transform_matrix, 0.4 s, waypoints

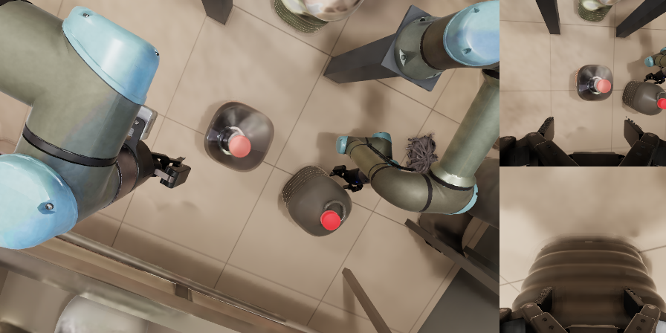R -469 -519 139, -53 21 -82, -35 -94 -1, 87. L -461 170 988, 0 -12 -99, 0 -99 12, 87. Camera -314 85 1531, -18 -14 -97, 43 -90 5
right matrix: 0.776 -0.347 -0.526 -0.469 -0.279 -0.938 0.207 -0.519 -0.565 -0.014 -0.825 0.139; gripper: 0.087
left matrix: 1.000 0.000 -0.003 -0.461 0.000 -0.993 -0.117 0.170 -0.003 0.117 -0.993 0.988; gripper: 0.087

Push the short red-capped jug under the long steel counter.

right matrix: 0.779 -0.346 -0.523 -0.471 -0.278 -0.938 0.207 -0.517 -0.562 -0.016 -0.827 0.140; gripper: 0.088
left matrix: 1.000 0.001 -0.001 -0.460 0.001 -0.993 -0.116 0.170 -0.001 0.116 -0.993 0.988
